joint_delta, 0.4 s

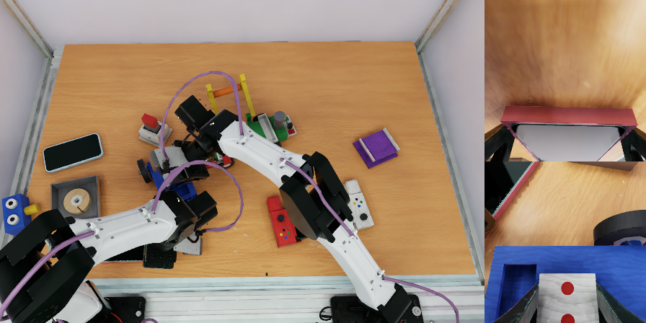R joints 44 144 122 -47 -43 -61, 308 165 56, -31 66 -68, 91 42 0, 36. L joints -49 97 47 -58 -15 38, 152 199 15, 0 39 -92, -100 0 0, 75. Camera 0 -3 863, 40 -1 -92, -1 -100 1

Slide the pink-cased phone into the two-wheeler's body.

R500500500500500500489 L493461538420499502486
